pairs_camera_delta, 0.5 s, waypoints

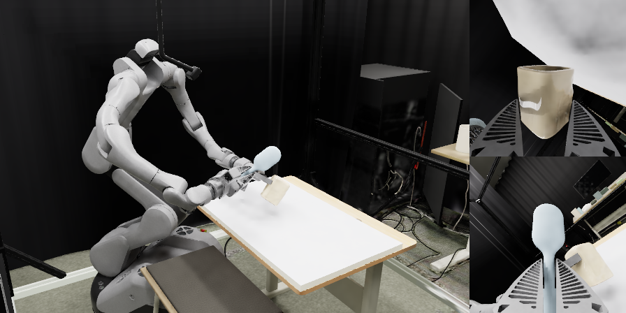R 62 61 1767, 64 -28 72, 57 80 -20, 22. L 176 123 1857, 67 34 -66, 57 34 75, 96. Camera 880, 0 -94 -34

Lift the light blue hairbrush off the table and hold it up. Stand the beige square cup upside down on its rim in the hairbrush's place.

R: position x=-5 y=-8 z=-16 rotation rx=+16.9 ry=+7.3 rz=+11.4 grip=-22 | L: position x=-61 y=+10 z=-33 rotation rx=+13.5 ry=+10.6 rz=-13.4 grip=-41
